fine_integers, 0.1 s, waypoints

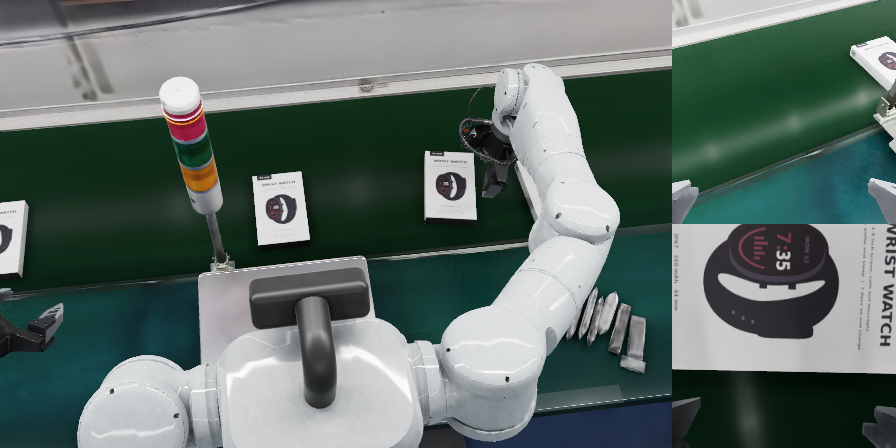R 536 -386 57, 7 12 -99, 98 -18 5, 79. L 254 401 258, 74 -33 -59, -41 -91 -1, 79. Camera -307 17 1288, 53 -7 -85, -12 -99 0
53646,-38609,5726,-23671,-19857,-1995,7880,25356,40062,25779,25862,-5522,13244,7879

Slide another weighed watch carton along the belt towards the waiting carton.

53542,-37987,2482,-23716,-19843,-1957,7880,25356,40062,25779,25862,-5522,13244,7880
